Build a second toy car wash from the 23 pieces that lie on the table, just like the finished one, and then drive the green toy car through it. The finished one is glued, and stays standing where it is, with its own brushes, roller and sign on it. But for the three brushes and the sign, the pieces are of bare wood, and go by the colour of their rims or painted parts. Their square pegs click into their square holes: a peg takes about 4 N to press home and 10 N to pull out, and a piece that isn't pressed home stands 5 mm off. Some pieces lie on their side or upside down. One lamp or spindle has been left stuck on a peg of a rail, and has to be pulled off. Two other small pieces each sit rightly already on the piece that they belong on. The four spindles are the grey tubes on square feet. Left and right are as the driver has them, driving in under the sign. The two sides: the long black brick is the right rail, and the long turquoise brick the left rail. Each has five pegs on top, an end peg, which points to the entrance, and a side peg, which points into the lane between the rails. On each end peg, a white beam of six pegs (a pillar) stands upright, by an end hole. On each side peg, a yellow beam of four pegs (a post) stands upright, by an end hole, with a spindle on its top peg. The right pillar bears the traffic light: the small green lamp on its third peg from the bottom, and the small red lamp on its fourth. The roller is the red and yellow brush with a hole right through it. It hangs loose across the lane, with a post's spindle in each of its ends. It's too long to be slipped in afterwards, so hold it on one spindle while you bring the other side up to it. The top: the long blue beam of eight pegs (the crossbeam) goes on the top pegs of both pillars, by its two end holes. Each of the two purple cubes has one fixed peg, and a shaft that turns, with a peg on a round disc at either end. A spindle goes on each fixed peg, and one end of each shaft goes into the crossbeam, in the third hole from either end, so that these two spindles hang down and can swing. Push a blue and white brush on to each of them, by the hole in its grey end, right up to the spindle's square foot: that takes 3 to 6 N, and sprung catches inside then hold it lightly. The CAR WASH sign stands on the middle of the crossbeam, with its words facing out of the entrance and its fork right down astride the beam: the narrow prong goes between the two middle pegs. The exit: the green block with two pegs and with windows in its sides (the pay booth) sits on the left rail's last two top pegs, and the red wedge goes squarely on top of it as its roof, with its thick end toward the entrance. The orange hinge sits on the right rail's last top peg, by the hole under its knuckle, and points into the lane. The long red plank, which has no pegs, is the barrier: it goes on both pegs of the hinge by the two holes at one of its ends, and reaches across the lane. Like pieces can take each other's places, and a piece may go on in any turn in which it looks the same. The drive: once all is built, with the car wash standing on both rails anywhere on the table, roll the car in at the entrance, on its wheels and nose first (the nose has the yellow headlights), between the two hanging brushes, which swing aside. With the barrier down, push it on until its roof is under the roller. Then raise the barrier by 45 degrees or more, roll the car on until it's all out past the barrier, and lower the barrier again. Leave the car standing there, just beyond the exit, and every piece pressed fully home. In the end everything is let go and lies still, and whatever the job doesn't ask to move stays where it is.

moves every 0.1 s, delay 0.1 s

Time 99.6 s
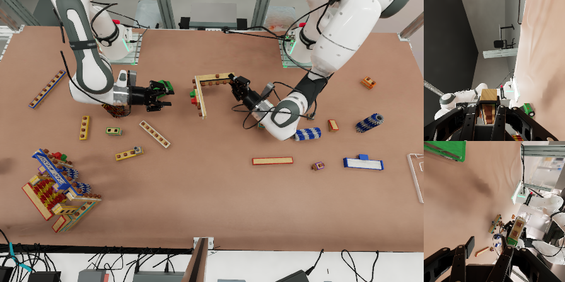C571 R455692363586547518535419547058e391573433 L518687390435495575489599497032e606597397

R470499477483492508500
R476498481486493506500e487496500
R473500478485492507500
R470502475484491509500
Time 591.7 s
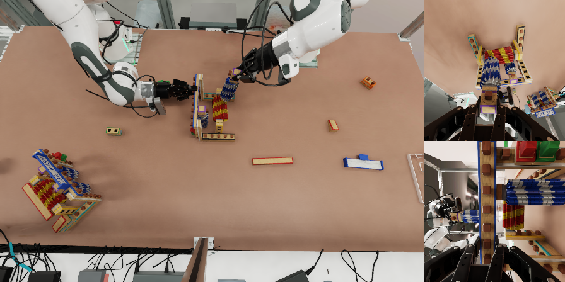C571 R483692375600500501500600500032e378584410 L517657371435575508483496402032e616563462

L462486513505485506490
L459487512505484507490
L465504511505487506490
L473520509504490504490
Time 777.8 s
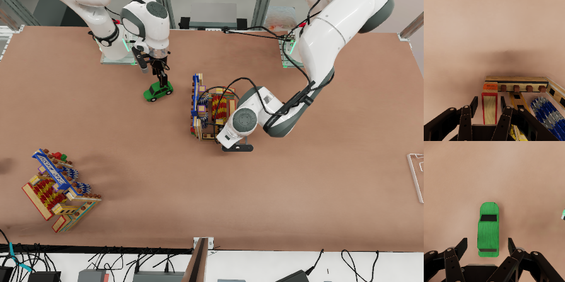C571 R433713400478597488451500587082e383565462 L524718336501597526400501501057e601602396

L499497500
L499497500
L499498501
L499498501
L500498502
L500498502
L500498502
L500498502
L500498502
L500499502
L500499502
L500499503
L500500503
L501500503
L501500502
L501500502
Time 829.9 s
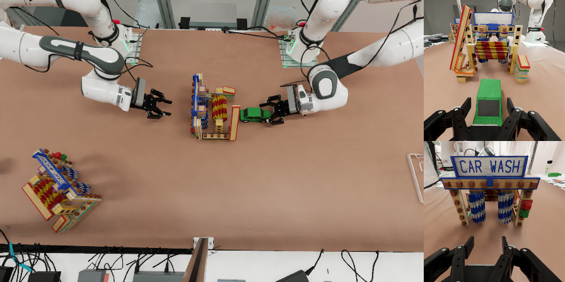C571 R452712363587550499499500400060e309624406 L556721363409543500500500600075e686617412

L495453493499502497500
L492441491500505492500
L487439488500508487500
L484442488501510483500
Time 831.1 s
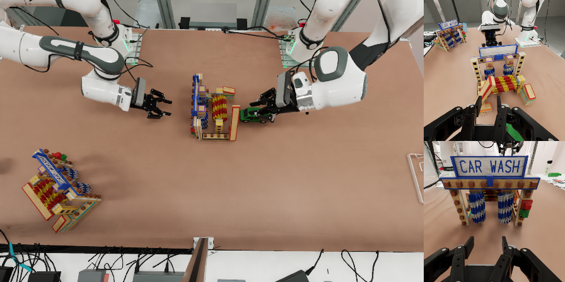C571 R452712363587550499499500400060e309624406 L535674343426565515522502598023e651580417

L488481486500505491477
L492492493501503494492
L496499498501502496500
L499502501502501497500
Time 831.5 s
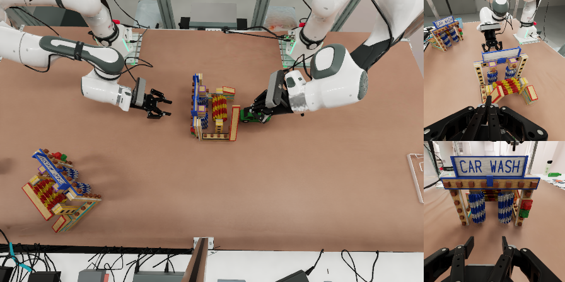C571 R452712363587550499499500400060e309624406 L530671340430569517526502597000e644578416

L499501501502501497500
L500498500
L500496499
L500494498
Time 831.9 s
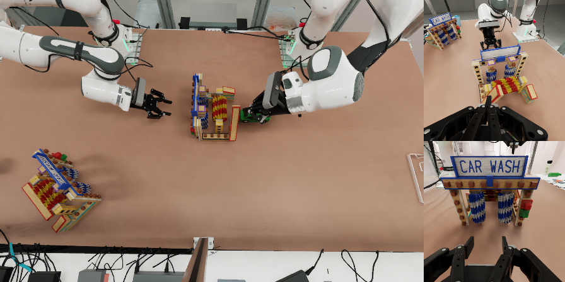C571 R452712363587550499499500400060e309624406 L530673341431570518527501596000e643578415

L501493498
L501493498
L501493498
L501494499
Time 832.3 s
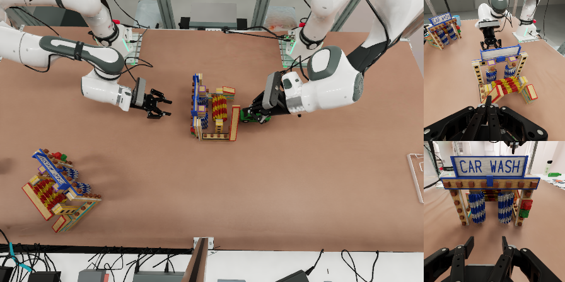C571 R452712363587550499499500400060e309624406 L530673341431570519526500596000e642579415

L501496500
L502498500
L502500501
L502501501
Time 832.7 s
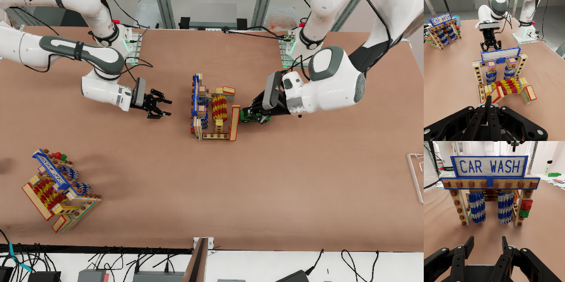C571 R452712363587550499499500400060e309624406 L530671340432570520527499596000e642578415

L502501501
hold
hold
hold
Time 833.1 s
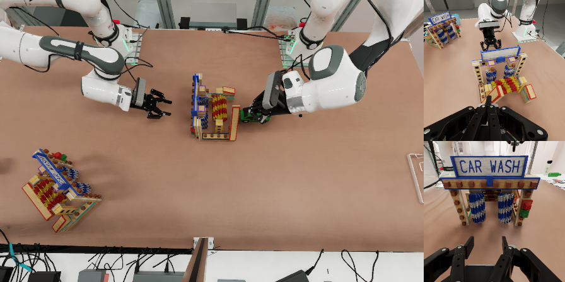C571 R452712363587550499499500400060e309624406 L530671340432571519527500596000e641578416

hold
hold
hold
hold
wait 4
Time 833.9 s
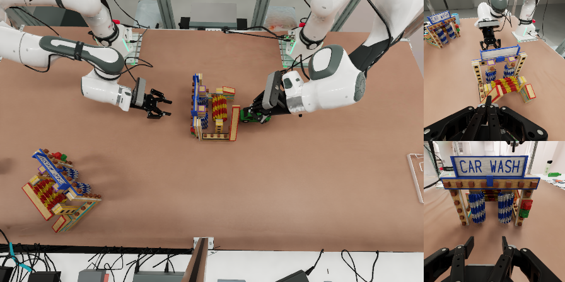C571 R452712363587550499499500400060e309624406 L530672341433571520527499596000e641578416

hold
L494504500
L489509501
L483514502
L479518502
L477519502
L477520502
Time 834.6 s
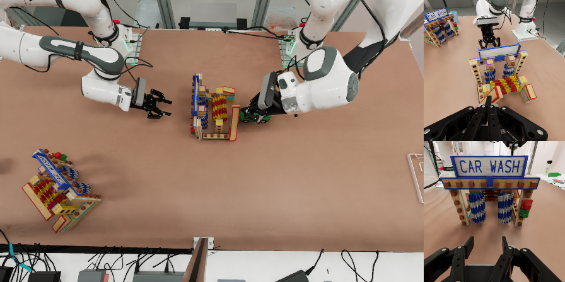C571 R452712363587550499499500400060e309624406 L527676342434572520527499596000e639578415

L482516504500499503500
L487512507500499503500
L491509509500499503500
L493506511
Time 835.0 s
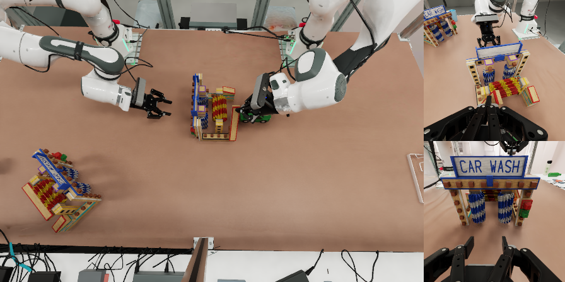C571 R452712363587550499499500400060e309624406 L524680345434572519527499596000e638579413

L493506517500499503500
L494507524500499503500
L495512531500499503500
L496516537500499503500
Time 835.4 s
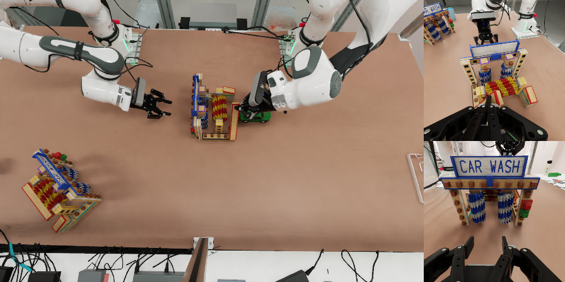C571 R452712363587550499499500400060e309624406 L523683350434573519527499596000e639579414

L497520539499499503500
L498523539499500503500
L498527536499500503500
L497529533499500504500
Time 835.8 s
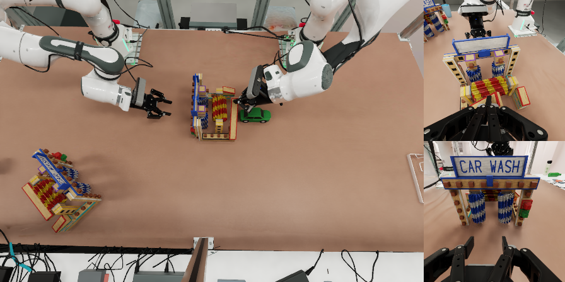C571 R452712363587550499499500400060e309624406 L524691362435573519526498597000e640579415

L495530530499500505500
L492531528499500505500
L489521519500501506500
L489521515500501506500
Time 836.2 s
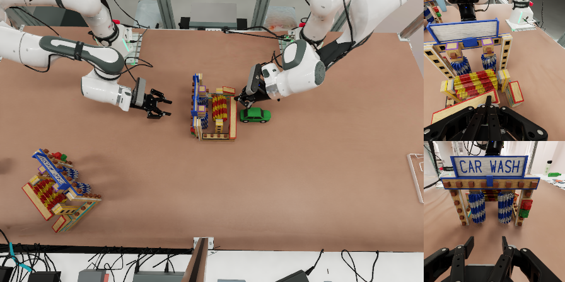C571 R452712363587550499499500400060e309624406 L525700370435574519526498597000e641580413

L489520511500501505500
L490515507499500505500
L489516507499500504500
L490515507499500504500
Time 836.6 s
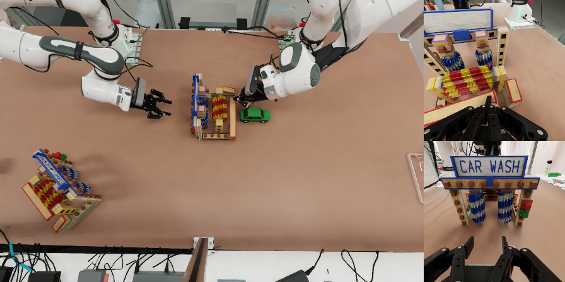C571 R452712363587550499499500400060e309624406 L525706372434573519526498597000e642584409

L490512506500500504500
L490512506500501504500
L491511505499501504500
L491510504499501504500
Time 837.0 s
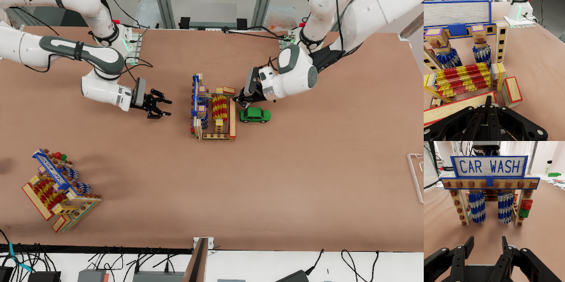C571 R452712363587550499499500400060e309624406 L525709374434573519526498597000e642586406

L491509504499500504500
L491509504499500504500
L491510504499501503500
L491511505499501503500
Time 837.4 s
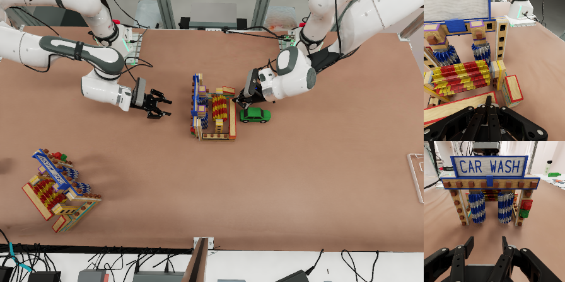C571 R452712363587550499499500400060e309624406 L525712374434573519526498597000e642588404

L491508504499501503500
L490505503499501503500
L491502502499501503500
L491501502499501503500
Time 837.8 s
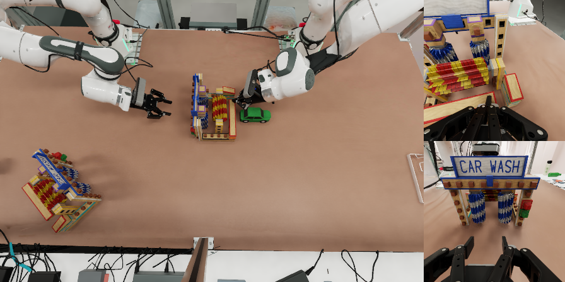C571 R452712363587550499499500400060e309624406 L525713375434573519526498597000e641589403

L491501501499501503500
L491501501499501503500
L492501501499500503500
L493501501
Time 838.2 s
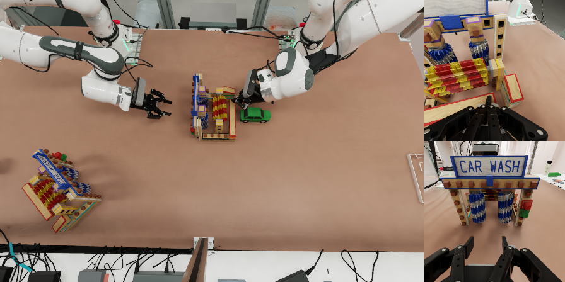C571 R452712363587550499499500400060e309624406 L524714375433572519527500596000e642590402

L496500500
L498500500
hold
L501498498
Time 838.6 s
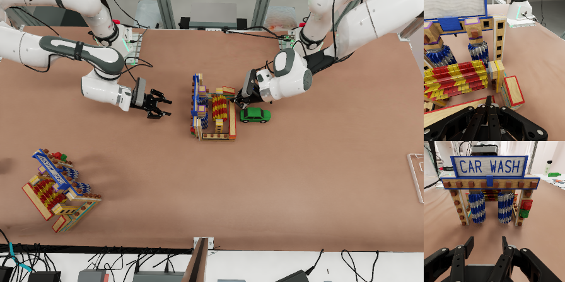C571 R452712363587550499499500400060e309624406 L522714376432571519526500596000e642592401

L501498498
L501498498
L501499499
hold
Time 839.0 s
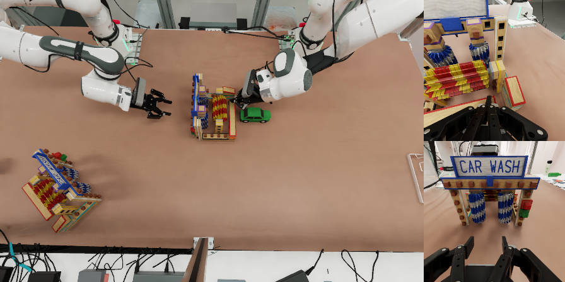C571 R452712363587550499499500400060e309624406 L522714375431571518526500597000e642591401

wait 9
L503484500
L505468499
L522457493501501500540
L540454486501500499540
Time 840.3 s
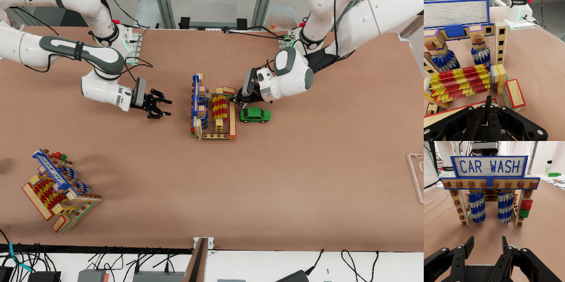C571 R452712363587550499499500400060e309624406 L522707374430569518527501596000e644588405

L551463484501499497540
L553472486501499496540
L543481492501499496533
L532486495501500497521
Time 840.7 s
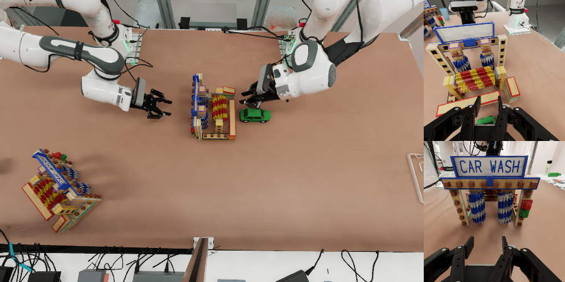C571 R452712363587550499499500400060e309624406 L535695368430569519526501596051e650580416

L519492498500500498508
L511497500
L506500502
L504501502
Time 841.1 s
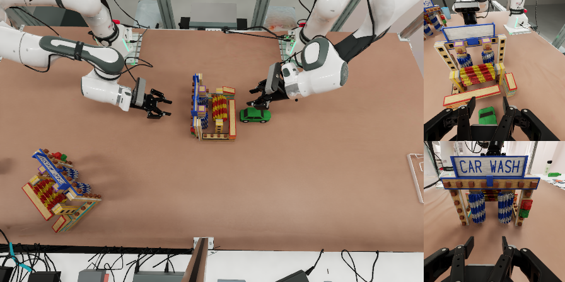C571 R452712363587550499499500400060e309624406 L539694367431570519526500597059e652578421

L504500501
L504500500
L504500500
L503500500
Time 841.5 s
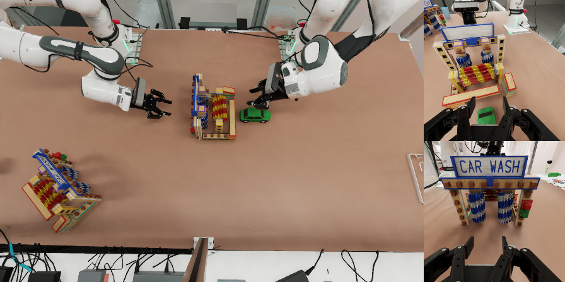C571 R452712363587550499499500400060e309624406 L539693367431570519526500597059e652578421

L503501500
L501500500
hold
hold
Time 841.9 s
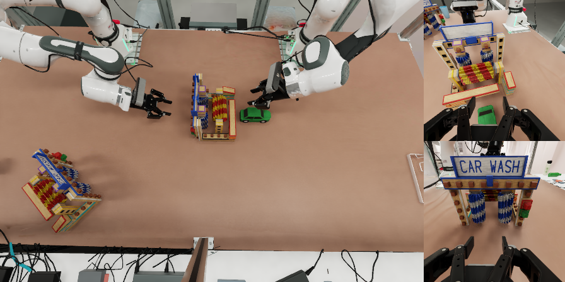C571 R452712363587550499499500400060e309624406 L540694367432571519527501596059e652578422

hold
hold
hold
hold
